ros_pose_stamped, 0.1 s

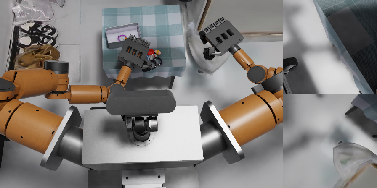R 450 -348 124, 8 8 -99, -99 8 -7, 34, tips -96 -77 146, -93 -111 149, -68 -127 147, -37 -90 43, -19 -109 36. L 441 -12 19, 5 2 -100, 98 21 5, 77, tips -96 69 154, -122 148 153, -97 167 152, -37 90 43, -19 109 34. Camera -219 0 1279, 34 -1 -94, -4 -100 -1
right_pose: {position: {x: 0.4502, y: -0.3477, z: 0.1237}, orientation: {x: -0.677, y: 0.734, z: 0.002, w: 0.056}}
right_gripper: {position: 0.0337}
right_thumb: {thumb_x: -0.0961, thumb_y: -0.0774, thumb_z: 0.1455}
right_index: {index_x: -0.0934, index_y: -0.1115, index_z: 0.1488}
right_middle: {middle_x: -0.0679, middle_y: -0.1266, middle_z: 0.1468}
right_ring: {ring_x: -0.0373, ring_y: -0.0904, ring_z: 0.0428}
right_little: {little_x: -0.0187, little_y: -0.1091, little_z: 0.0355}
left_pose: {position: {x: 0.4413, y: -0.0121, z: 0.0192}, orientation: {x: 0.627, y: 0.779, z: 0.023, w: 0.015}}
left_gripper: {position: 0.0769}
left_thumb: {thumb_x: -0.0959, thumb_y: 0.0687, thumb_z: 0.1537}
left_index: {index_x: -0.1215, index_y: 0.1478, index_z: 0.1535}
left_middle: {middle_x: -0.0969, middle_y: 0.1668, middle_z: 0.1516}
left_ring: {ring_x: -0.0368, ring_y: 0.0905, ring_z: 0.0427}
left_little: {little_x: -0.0186, little_y: 0.1092, little_z: 0.0341}

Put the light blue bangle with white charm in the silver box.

right_pose: {position: {x: 0.4502, y: -0.3476, z: 0.1237}, orientation: {x: -0.677, y: 0.734, z: 0.001, w: 0.056}}
right_gripper: {position: 0.0325}
right_thumb: {thumb_x: -0.0963, thumb_y: -0.0774, thumb_z: 0.1455}
right_index: {index_x: -0.0938, index_y: -0.1119, index_z: 0.1489}
right_middle: {middle_x: -0.0679, middle_y: -0.1266, middle_z: 0.1469}
right_ring: {ring_x: -0.0372, ring_y: -0.0904, ring_z: 0.0432}
right_little: {little_x: -0.0187, little_y: -0.1092, little_z: 0.0357}
left_pose: {position: {x: 0.4431, y: -0.0114, z: 0.0180}, orientation: {x: 0.627, y: 0.779, z: 0.023, w: 0.014}}
left_gripper: {position: 0.0701}
left_thumb: {thumb_x: -0.0960, thumb_y: 0.0693, thumb_z: 0.1532}
left_index: {index_x: -0.1167, index_y: 0.1422, index_z: 0.1542}
left_middle: {middle_x: -0.0921, middle_y: 0.1609, middle_z: 0.1524}
left_ring: {ring_x: -0.0367, ring_y: 0.0905, ring_z: 0.0431}
left_little: {little_x: -0.0187, little_y: 0.1093, little_z: 0.0343}
